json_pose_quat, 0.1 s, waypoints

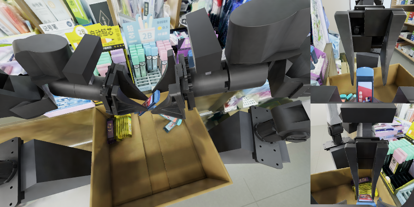R 96 -50 273, 15 92 -36, 99 -17 -1, 55. L 110 -18 245, -18 -97 -19, -98 18 1, 27. Camera -42 -28 519, 48 -7 -88, -14 -99 0
{"right": {"position": [0.096, -0.050, 0.273], "rotation": [0.368, -0.630, -0.531, -0.430], "gripper": 0.055}, "left": {"position": [0.110, -0.018, 0.245], "rotation": [0.493, 0.496, -0.590, 0.404], "gripper": 0.027}}

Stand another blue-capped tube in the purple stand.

{"right": {"position": [0.100, -0.051, 0.281], "rotation": [0.365, -0.636, -0.521, -0.437], "gripper": 0.056}, "left": {"rotation": [0.490, 0.495, -0.591, 0.407], "gripper": 0.017}}
